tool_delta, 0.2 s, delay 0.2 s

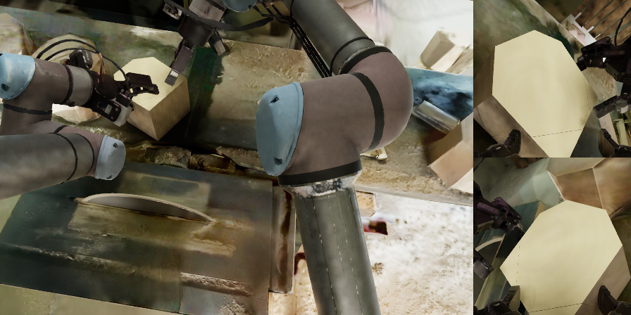R -143 655 606, -50 72 -48, -9 51 86, 88. L -193 642 528, 54 71 45, 77 -63 6, 88. Camera 760, 4 87 50, 100 -5 0

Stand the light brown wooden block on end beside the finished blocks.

R506504508501500500500 L507491503500500500499
